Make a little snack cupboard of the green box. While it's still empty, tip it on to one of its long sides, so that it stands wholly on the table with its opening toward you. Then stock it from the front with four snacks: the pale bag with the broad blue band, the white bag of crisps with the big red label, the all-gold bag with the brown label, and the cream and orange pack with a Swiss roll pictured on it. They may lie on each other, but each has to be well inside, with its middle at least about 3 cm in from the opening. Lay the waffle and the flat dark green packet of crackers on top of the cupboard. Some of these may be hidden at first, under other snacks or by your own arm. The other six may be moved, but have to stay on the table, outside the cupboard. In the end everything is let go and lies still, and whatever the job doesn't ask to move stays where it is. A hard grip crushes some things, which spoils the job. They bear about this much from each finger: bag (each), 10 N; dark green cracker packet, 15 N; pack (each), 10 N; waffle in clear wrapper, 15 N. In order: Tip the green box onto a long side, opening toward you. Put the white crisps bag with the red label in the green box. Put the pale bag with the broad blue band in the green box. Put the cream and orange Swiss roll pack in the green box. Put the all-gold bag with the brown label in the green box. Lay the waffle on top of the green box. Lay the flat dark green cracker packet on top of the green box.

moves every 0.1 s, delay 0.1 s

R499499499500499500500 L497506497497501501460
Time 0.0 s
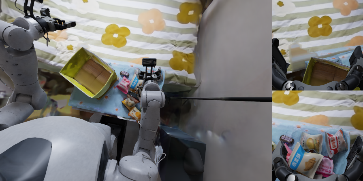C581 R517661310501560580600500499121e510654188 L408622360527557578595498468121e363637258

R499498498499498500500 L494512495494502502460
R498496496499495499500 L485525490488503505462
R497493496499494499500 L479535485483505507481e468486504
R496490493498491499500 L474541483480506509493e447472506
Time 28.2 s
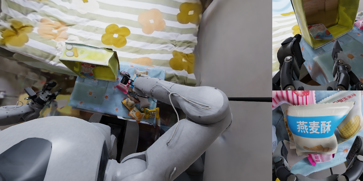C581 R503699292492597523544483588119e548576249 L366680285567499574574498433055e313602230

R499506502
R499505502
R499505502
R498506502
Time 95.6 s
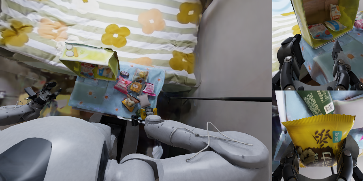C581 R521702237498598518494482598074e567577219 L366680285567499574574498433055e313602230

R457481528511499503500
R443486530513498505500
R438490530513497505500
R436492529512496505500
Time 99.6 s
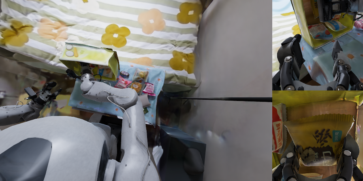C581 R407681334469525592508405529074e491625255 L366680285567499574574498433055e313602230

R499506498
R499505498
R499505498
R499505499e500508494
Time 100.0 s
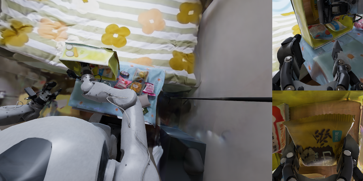C581 R406683334469525592508405529074e490626254 L366680285567499574574498433055e313602230

R499505498e500509493
R501507498
R502506500
R501503500
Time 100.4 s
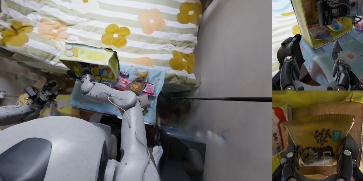C581 R406684334468525591508405529074e490628252 L366680285567499574574498433055e313602230

hold
R499500498
R499500498
hold
hold
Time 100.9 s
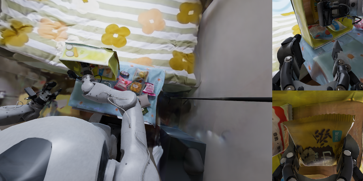C581 R406684334468525591508405529074e490629252 L366680285567499574574498433055e313602230

hold
hold
R500500500500500500516
R500500500500500500516
R500500500500500500510
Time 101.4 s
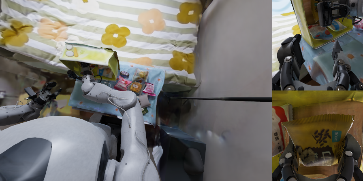C581 R406684333468525591508405529084e490629252 L366680285567499574574498433055e313602230

hold
hold
hold
hold
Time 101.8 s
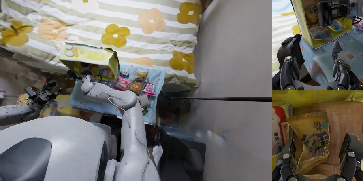C581 R406684333468525591508405529089e490629252 L366680285567499574574498433055e313602230

R501499496
R503498492
R504495480
R505492470
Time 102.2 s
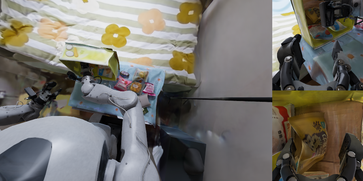C581 R407684330469525592508405529089e491629252 L366680285567499574574498433055e313602230

R492493459
R482495453
R485497446495500501500e500513489
R493499442491501501500e507515487
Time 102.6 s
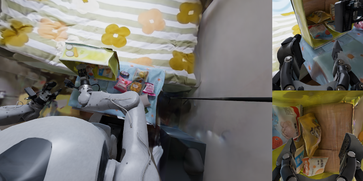C581 R404681314470526592508405529089e495630252 L366680285567499574574498433055e313602230

R524505454484505500500
R547509466479506499500
R561509477477508499500
R564508481477508498500e556501487
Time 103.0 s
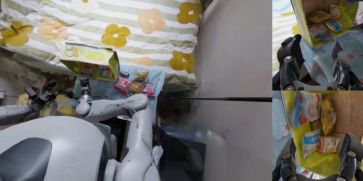C581 R415683295476548584510415552089e505633249 L366680285567499574574498433055e313602230

R565506484478508498500e556500482
R567509483477509499500
R567509487477509499500
R568507491477509498500
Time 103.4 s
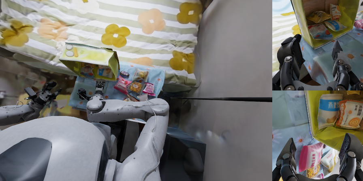C581 R441687287486575564515437577089e527631243 L366680285567499574574498433055e313602230

R568505497478509498500
R568505500479508498500
R569505503479509498500
R569505504479509498500
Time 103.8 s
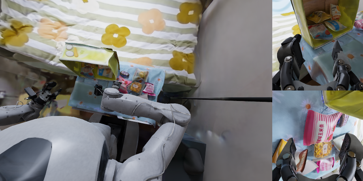C581 R467691283494593535523467592089e544623237 L366680285567499574574498433055e313602230

R568507507480509498500
R566509506480509498500
R549515507486507498500e509484501
R534520508492505498500e502489506
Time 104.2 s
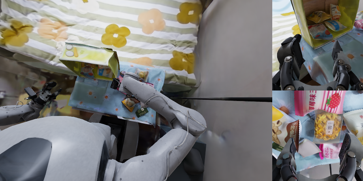C581 R491695283498600506532495595089e552616233 L366680285567499574574498433055e313602230

R516517504496502499500
R506512503
R499506502
R499503499
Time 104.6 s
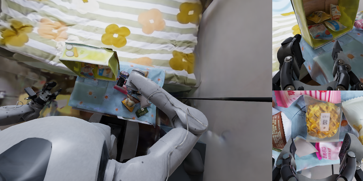C581 R498701285500600501535499594089e553614234 L366680285567499574574498433055e313602230

hold
hold
R499503500500500500509
R499506500499500500509
R499508499499500500506
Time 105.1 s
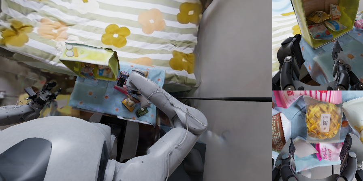C581 R498702285500600501535499594095e552614234 L366680285567499574574498433055e313602230

R499508499
R499508499e499495505
R499505499e500493506
R501502502
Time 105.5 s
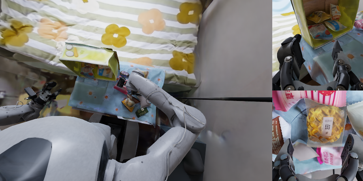C581 R498705284500600500535500594098e552615235 L366680285567499574574498433055e313602230

R500504502
R500506501
R500507500
R500507499
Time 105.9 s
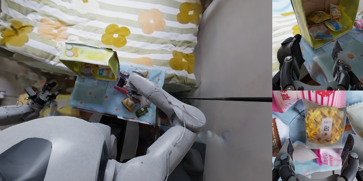C581 R498707285500600501535500594098e551614236 L366680285567499574574498433055e313602230

R500507500
R500507502e498498505
R500507503e497497506
R501504504
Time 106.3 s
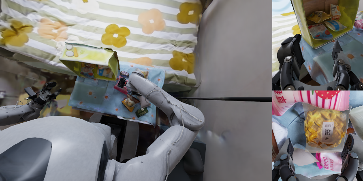C581 R498710285500600500535500594098e550615237 L366680285567499574574498433055e313602230

R501504505
R501505505
R501506504
R500505502
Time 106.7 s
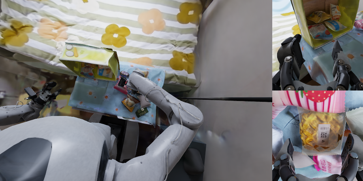C581 R499712286500600500535500594098e549615238 L366680285567499574574498433055e313602230

R500505502
R500506503
R500506502
R499506501
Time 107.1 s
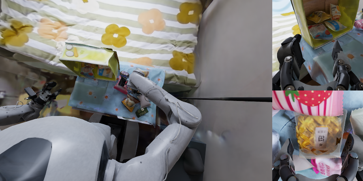C581 R499714288500600500535500594098e548615239 L366680285567499574574498433055e313602230

R499507500
R500506500
R500506499
R499507500
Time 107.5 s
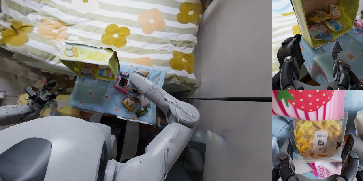C581 R499716288500600500535500594098e548616239 L366680285567499574574498433055e313602230

R499506499
R500503499
hold
hold
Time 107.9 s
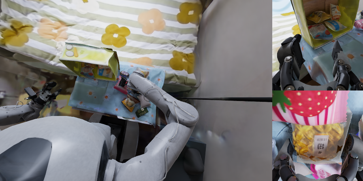C581 R499717287500600500535500594098e547617239 L366680285567499574574498433055e313602230

hold
R500500500500499500495
R500500500500499500495
R500500501500500500491
R500500501500500500491
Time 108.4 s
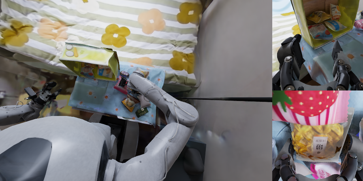C581 R499718287500600500535500594093e547617239 L366680285567499574574498433055e313602230

R499499501500500500491
R499499500500500500491
R499499500500500500491
R500499500500500500491
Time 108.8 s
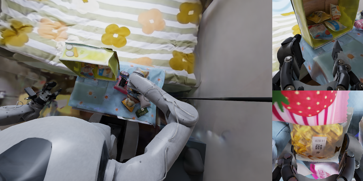C581 R499718287500600500535500594084e547617239 L366680285567499574574498433055e313602230

R500500500500500500491
R500500500500500500495
R500500500500500500495
R501496500500500500495
